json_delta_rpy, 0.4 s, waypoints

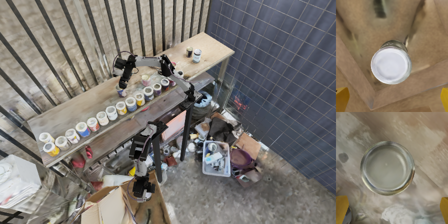R 435 114 717, 31 24 -92, 60 -80 -1, 94. L -203 517 400, -10 12 -99, 76 65 -1, 93. Camera -551 646 1816, 40 -42 -81, -72 -69 0

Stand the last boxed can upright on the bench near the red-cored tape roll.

{"right": {"position": {"x": 0.8, "y": 0.2, "z": 2.2}, "rotation": {"roll": 0.0, "pitch": -0.4, "yaw": -0.3}}, "left": {"position": {"x": -1.4, "y": -5.2, "z": -22.3}, "rotation": {"roll": -0.1, "pitch": -0.4, "yaw": -0.3}, "grip": 1.00}}
